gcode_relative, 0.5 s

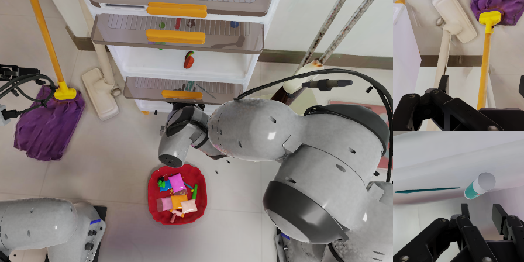R 490 41 114, 90 -6 -44, 15 97 19, 36. L 349 440 404, 50 2 -86, 0 100 2, 89. Camera 30 -22 969, 33 2 -94, 7 -100 0

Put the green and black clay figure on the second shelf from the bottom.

T1 G91 G1 X-58.0 Y4.4 Z14.5 A-0.4 B0.3 C0.3 S36.4
T2 G91 G1 X0.0 Y0.0 Z0.0 A0.0 B0.0 C0.0 S88.8
